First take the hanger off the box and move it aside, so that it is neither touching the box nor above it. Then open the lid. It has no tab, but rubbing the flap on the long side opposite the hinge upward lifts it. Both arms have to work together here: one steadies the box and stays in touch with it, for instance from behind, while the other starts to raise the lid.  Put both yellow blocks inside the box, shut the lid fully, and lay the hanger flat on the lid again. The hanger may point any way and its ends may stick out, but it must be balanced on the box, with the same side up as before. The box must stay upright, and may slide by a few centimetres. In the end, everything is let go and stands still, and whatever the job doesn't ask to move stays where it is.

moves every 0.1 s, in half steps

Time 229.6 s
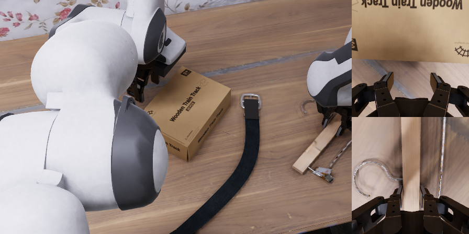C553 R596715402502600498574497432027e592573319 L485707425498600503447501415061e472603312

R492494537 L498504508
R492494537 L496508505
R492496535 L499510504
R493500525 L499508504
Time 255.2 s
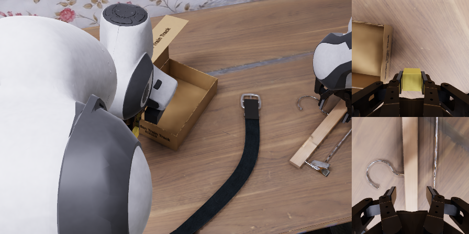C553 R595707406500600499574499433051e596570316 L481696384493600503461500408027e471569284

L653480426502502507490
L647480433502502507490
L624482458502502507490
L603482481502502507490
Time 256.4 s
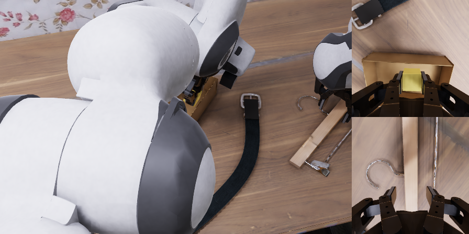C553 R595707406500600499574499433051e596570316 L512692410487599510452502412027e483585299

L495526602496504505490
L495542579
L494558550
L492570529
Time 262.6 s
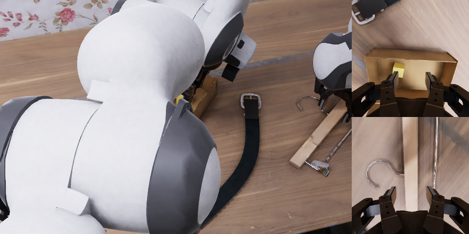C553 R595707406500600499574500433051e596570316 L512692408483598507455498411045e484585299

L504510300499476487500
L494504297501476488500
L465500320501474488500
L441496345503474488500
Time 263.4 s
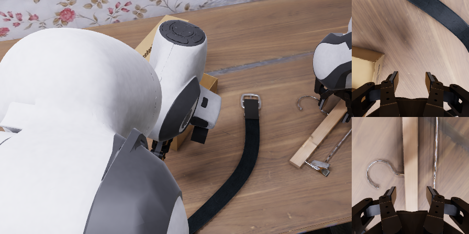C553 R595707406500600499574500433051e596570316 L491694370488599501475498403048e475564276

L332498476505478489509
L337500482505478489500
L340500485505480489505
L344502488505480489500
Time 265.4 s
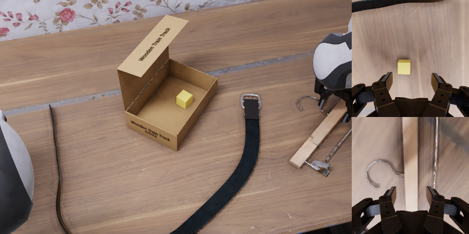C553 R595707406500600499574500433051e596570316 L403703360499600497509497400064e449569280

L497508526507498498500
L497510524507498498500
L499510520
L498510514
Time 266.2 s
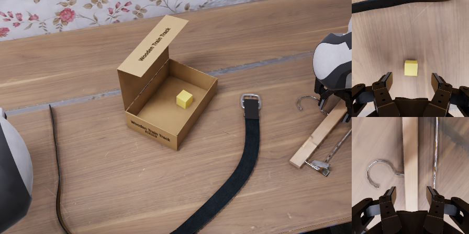C553 R595707406500600499574500433051e596570316 L403704363500600500510500401064e448570282

L501496498
L501496498
L503496497
L503496497
L503496497
L501496496
L501498496
L501498496
L501496496
L501498496
L501498496
L501498496
L501498496
L502514499
L504532501
L503544503500502500500
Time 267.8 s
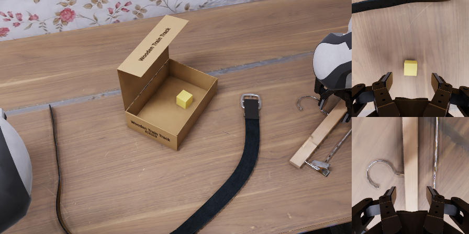C553 R595707406500600499574500433051e596570316 L403705363501600500510500401064e448571282

L500552506
L498554508
L498554508
L495550509
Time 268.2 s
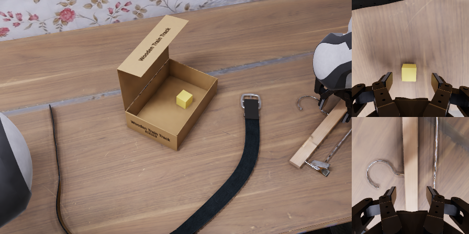C553 R595707406500600499574500433051e596570316 L403710362501600500509500400064e447573284

L495546509
L495536511
L495526511
L496518513500500500460
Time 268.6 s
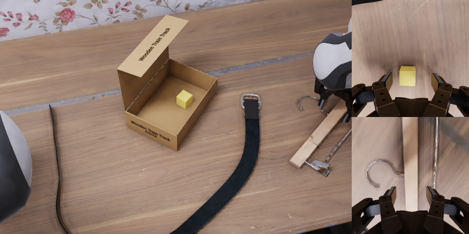C553 R595707406500600499574500433051e596570316 L403713362501600499509499400062e447574286

L496514513500500500460
L496514513500500500460
L494514513499500502460
L494514513499500502460
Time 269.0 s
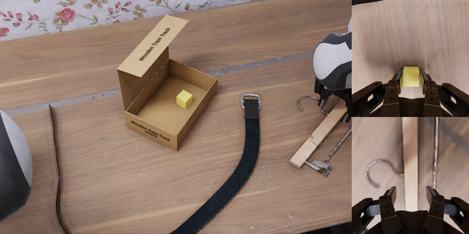C553 R595707406500600499574500433051e596570316 L403714363501600500509499400027e446574286

L495512511499500502470
L496512507500500500476
L499512504500500500476
L499512502500500500476
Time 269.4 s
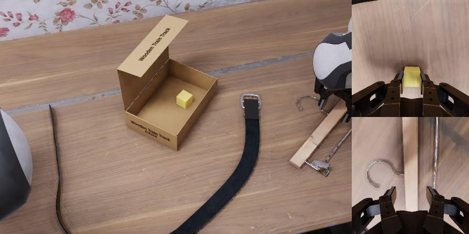C553 R595707406500600499574500433051e596570316 L403714364500600500509500400024e446575287

L500512500
L500512500
L500512500
L500512500
L500510500
L500510500
L500510500
L500510500
L500510500
L500510500
L500512500
L500510500
L500484500
L500456500
L510422501
L519388497
L548382492498504501490
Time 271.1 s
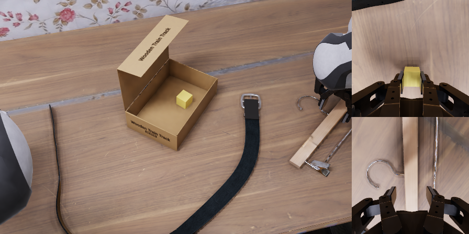C553 R595707406500600499574500433051e596570316 L403707366500600501509501400024e448573285

L572388489497508503490
L613418483496512505490
L643448477496514505490
L668470472496516507490
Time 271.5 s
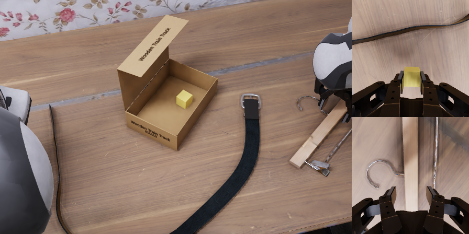C553 R595707406500600499574500433051e596570316 L418697369500600502502502400024e454567279

L676480470495518509490
L677480474499518510490
L672478477501518511490
L667476480503518511490
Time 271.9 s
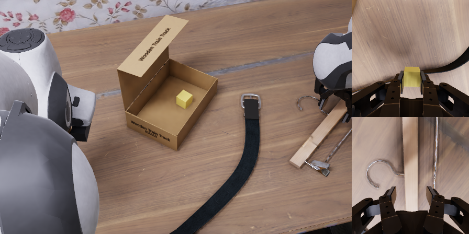C553 R595707406500600499574500433051e596570316 L447697370498600501491500400024e463564277

L661476480503518511490
L659476482503518511490
L658478484503518511490
L658478486503518511490
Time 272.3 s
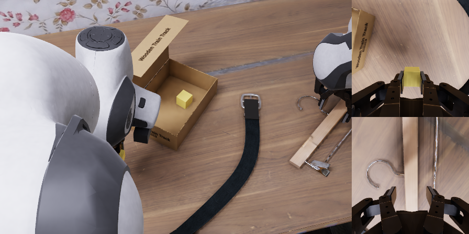C553 R595707406500600499574500433051e596570316 L474696371495600502480501402024e470563275

L655480487503518511490
L649478494503518511490
L642478504503516513490
L615482526501516513490
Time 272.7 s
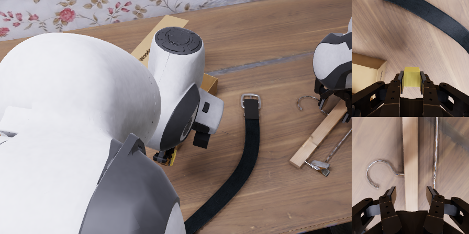C553 R595707406500600499574500433051e596570316 L500694370493600505469503405024e476564276

L593488546501516513490
L552492581501516513490
L521496605500516515490
L485496631498516514490
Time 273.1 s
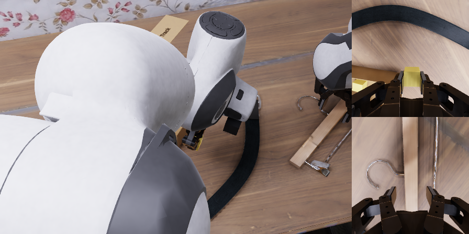C553 R595707406500600499574500433051e596570316 L512692380491599507461503408024e480568282

L463496649498518514490
L453500647499518512490
L449502638499518512490
L456522606499514512490
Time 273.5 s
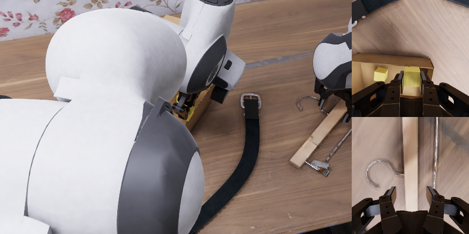C553 R595707406500600499574500433051e596570316 L507693400489599508454502411024e480578294

L463538581499510512490
L471556552499506510490
L474568532499504510490
L478558521500504508490
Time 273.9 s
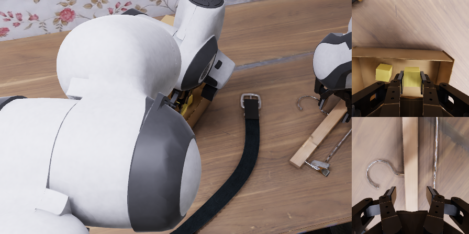C553 R595707406500600499574500433051e596570316 L504703407488599507452500412024e480586301

L481544517502504507490
L483530518502504507490
L483520518504504507490
L483516518504502507490
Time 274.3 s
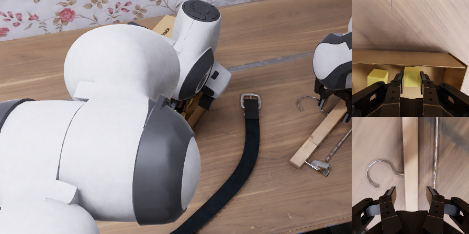C553 R595707406500600499574500433051e596570316 L503711407488599506451500413024e480591304

L483516516504502507490
L486506515504502507490
L486498513504502507490
L488490513504502507490
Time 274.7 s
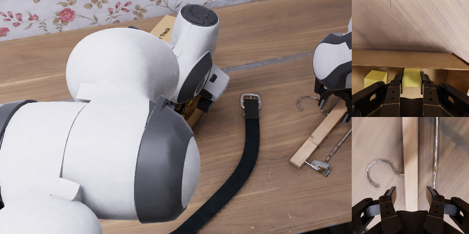C553 R595707406500600499574500433051e596570316 L502713408488599506451499413024e480592305

L489490511504502507490
L489490511504502507490
L487490509504502507490
L490492508503502505490
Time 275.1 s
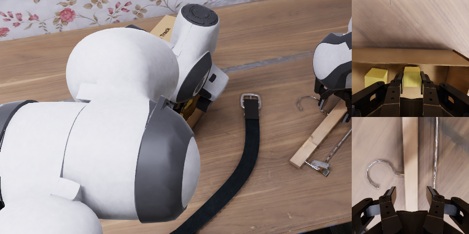C553 R595707406500600499574500433051e596570316 L501713409486599507450499413024e480593305

L495492505
L499494502
L500496500
hold
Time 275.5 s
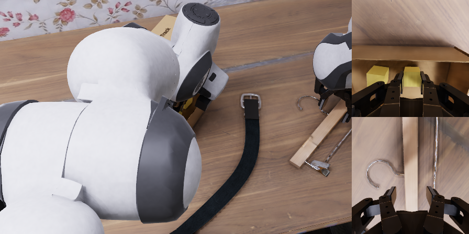C553 R595707406500600499574500433051e596570316 L501712410485599508450500413024e480593305

hold
hold
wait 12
L499498498500500500521
L499498498500500500521
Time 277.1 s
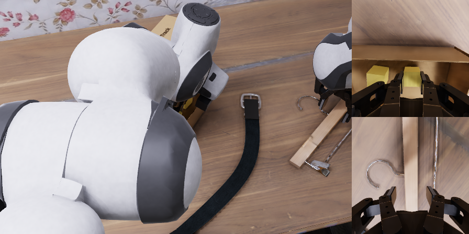C553 R595707406500600499574500433051e596570316 L501712410485599508450500413028e480593305

L499498498500500500521
L499498496500500500512
hold
hold
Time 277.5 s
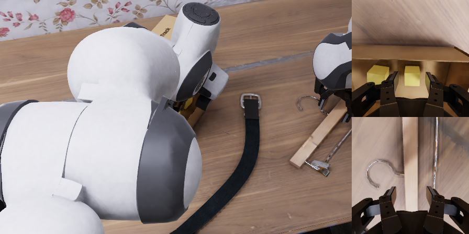C553 R595707406500600499574500433051e596570316 L501712410485599508450500413045e480592305

hold
hold
hold
hold
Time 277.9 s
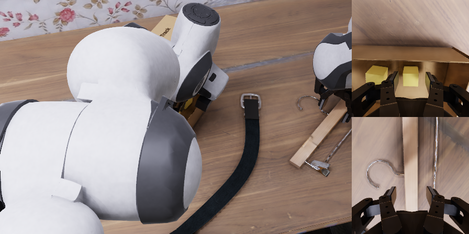C553 R595707406500600499574500433051e596570316 L501712409485599508450499413045e480592305

hold
hold
L504474501
L509450498
L516404494
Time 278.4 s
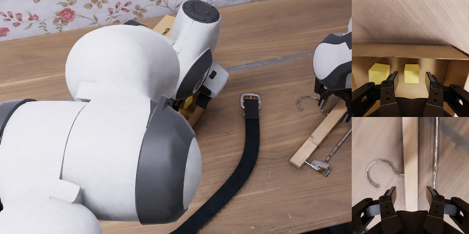C553 R595707406500600499574500433051e596570316 L501709410485598509450500413045e480590304

L522368487
L520338487
L518324488
L512326493
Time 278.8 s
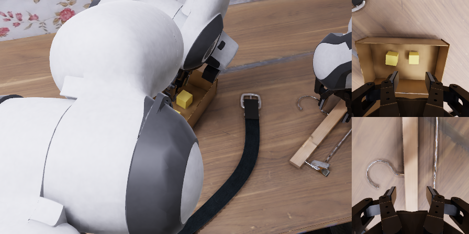C553 R595707406500600499574500433051e596570316 L502685410483598510451501413045e480581297

L511334499495500496500
L501360513495502495500
L492382523493502494500
L470420535494504492500
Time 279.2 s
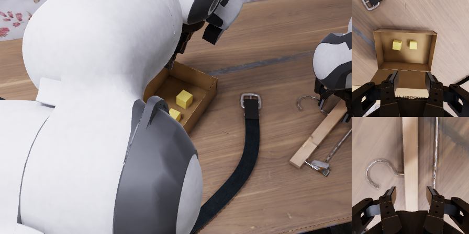C553 R595707406500600499574500433051e596570316 L500662411481598511452501412045e479575291

L451448549494504492500
L422478564494504492500
L402496577492504492500
L402512583492504492500
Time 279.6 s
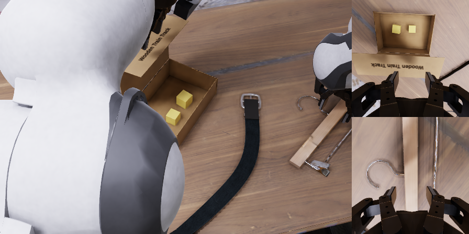C553 R595707406500600499574500433051e596570316 L486655417481598510453500412045e475577293

L411522583494504492500
L440542573496506491500
L465556561496506491500
L492578543496506493500
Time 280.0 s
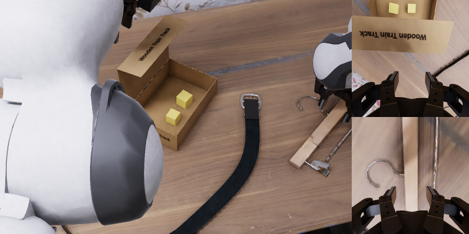C553 R595707406500600499574500433051e596570316 L472659424481598509453499412045e471583300

L509592534496506493500
L527588524498506491500
L535576516500506492500
L558552500502504494500
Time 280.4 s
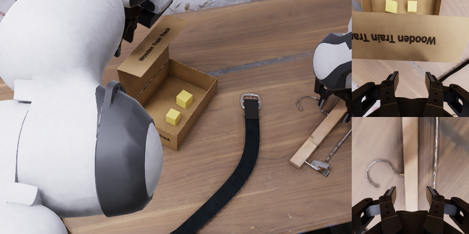C553 R595707406500600499574500433051e596570316 L473671425482598507452498412045e471588303

L578532482502504494500
L593520470
L601514457
L597518450
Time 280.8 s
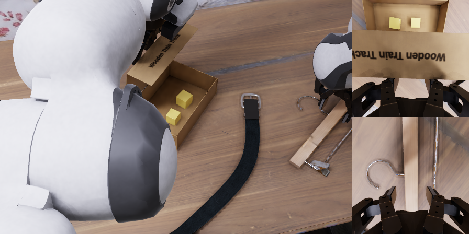C553 R595707406500600499574500433051e596570316 L485675422483598508451499413045e475586302

L594526447
L583542448
L577554453
L568568459
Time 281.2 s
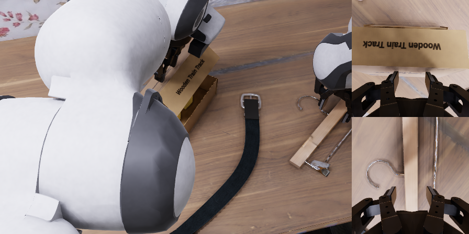C553 R595707406500600499574500433051e596570316 L497680415484598508451499413045e478583299

L560576463
L549578472
L538578482
R499516498500496500500 L524572494
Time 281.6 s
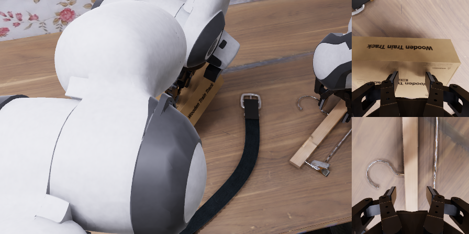C553 R595707406500600499574500433051e596571316 L504691409484598507451499413045e481584299

R499534496500494500500 L515568504
R499544496500494500500 L509558511
R498552499 L506550514
R501552504 L506544516
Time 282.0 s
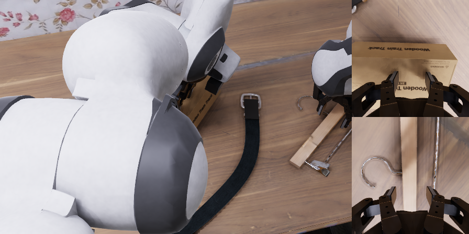C553 R595711405500600498575499433051e596572317 L505698408485599507451498413045e481586300

R502550509 L506540516
R503538511 L506530516
R503526511 L506522514
R505518514 L506516514
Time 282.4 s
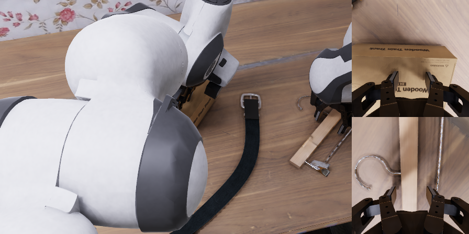C553 R594715404499600498575499434051e597573319 L505701408485599507451499413045e481587301

R505512514 L508514517
R506510514 L506514514
R505510514 L506514514
R505510512 L506512514
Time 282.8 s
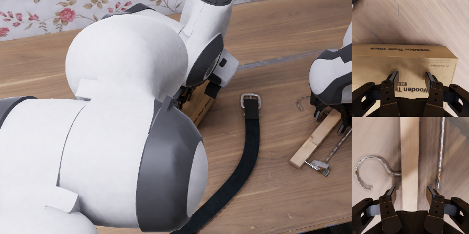C553 R595715405499600499575500434051e597574320 L505701408485599508451499413045e481587301

R506510510 L507512512
R504508507 L505512512
R502504507 L506512510
L504512509
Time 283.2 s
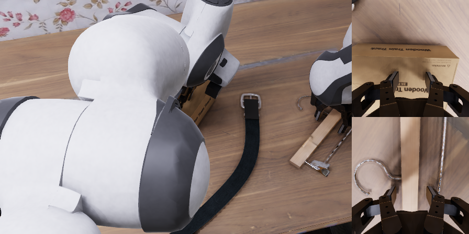C553 R596717406500600499576500435051e597575321 L505701409485598508451500413045e482587302

L504512507
R496496499 L504512507
R497498497 L504512507
R499498496 L504512507
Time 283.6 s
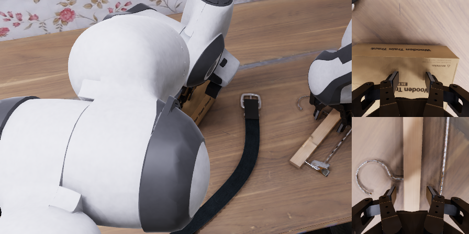C553 R595717406500600499576500435051e597575321 L505701409485598508451500413045e482587302

R501498496 L504512507
R501498496 L504512507
R501498496 L504512507
R499498496 L504512507
R499498496 L504512507
R499498496 L504512507
R499498496 L504512507
R499498496 L504512507
R499498496 L504512507
R499498496 L504512507
R499498496 L505490514
R499498496 L504468522
R499498498 L491460531
R499496498 L478458535497500497500
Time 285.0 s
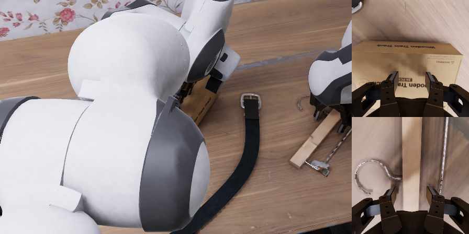C553 R595717406500600499576499435051e597575321 L505698412485598510451501413045e481588302

R501496498 L445468547491500493500
L419482559489502489500
L397494573486502484500
L386500581485502479500
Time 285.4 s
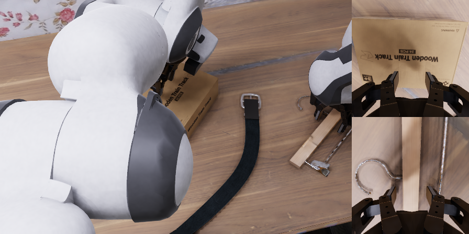C553 R595716406500600499576499435051e597575321 L492695420486599508452500412045e477592305

L401504579485502479500
L420504573487504478500
L453516558491504481500
L479528544492504483500
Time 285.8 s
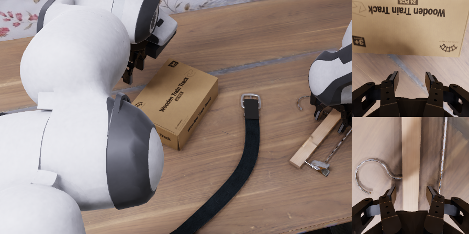C553 R595716406500600499576499435051e597575321 L476697430491599504452499412045e471603311

L503548526494504486500
L517560515493506488500
L526554503495504488500
L530544496497504489500
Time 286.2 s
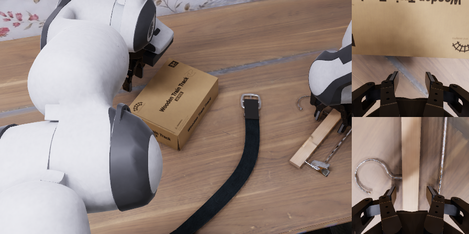C553 R595716406500600499576499435051e597575321 L476707431492600502452498412045e470611315

L538518490499504489500
L544500485499504489500
L548488478498502491500
L548484470498500491500
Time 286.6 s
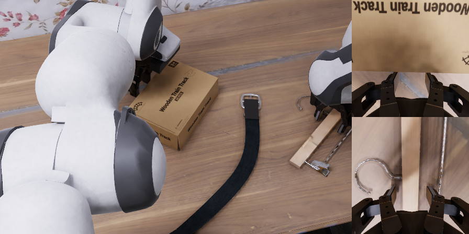C553 R595716406500600499576499435051e597575321 L480711431494600502450499413045e471613315

L548480463498500493500
L547476457498500493500
L544476454498500493500
L542478454496498493500
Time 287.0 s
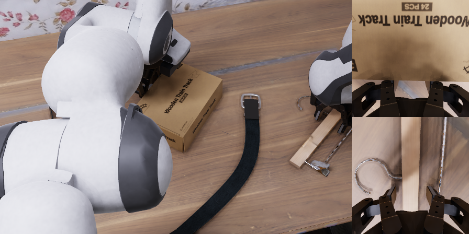C553 R595716406500600499576499435051e597575321 L486711428494600503450500413045e473609314

L530480459496498493500
L520480466496498493500
L511480474498500493500
L508480477498500493500
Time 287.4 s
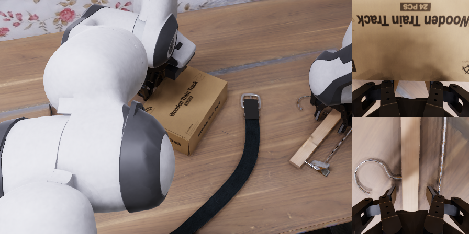C553 R595716406500600499576499435051e597575321 L488711426494600503450500413045e474607313

L508480479498500493500
L508480479495498495500
L507480481495498495500
L506486487
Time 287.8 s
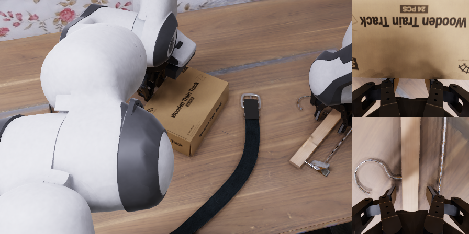C553 R595716406500600499576499435051e597575321 L489709425496600503451500413045e473605312

L503492488
L500498492
L499502496
L501504498
